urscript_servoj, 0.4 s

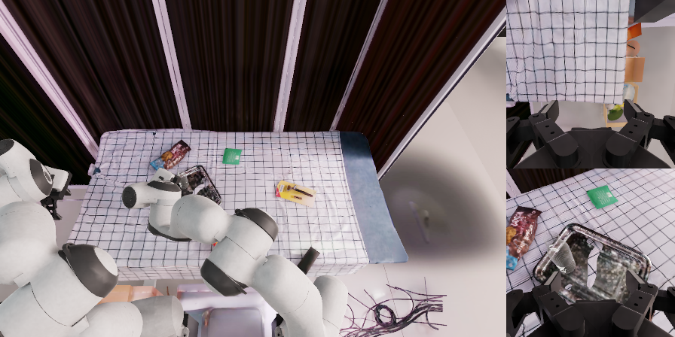R joints 63 37 -14 -95 -41 129 64, 530 224 139, 55 -31 -77, -50 -87 0, 85. L joints 12 -10 29 -128 7 118 82, 367 587 294, -1 1 -100, -100 0 1, 85. Camera -90 -43 1237, 55 -3 -84, -1 -100 3
servoj([1.1051, 0.6484, -0.2443, -1.6512, -0.7112, 2.2522, 1.1183]) # right
rq_move(1) # right
servoj([0.2041, -0.1797, 0.5115, -2.2260, 0.1190, 2.0668, 1.4372]) # left
rq_move(0) # left

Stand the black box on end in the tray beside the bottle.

servoj([0.9040, 0.2058, -0.2152, -2.3118, -0.5771, 2.5977, 0.9608]) # right
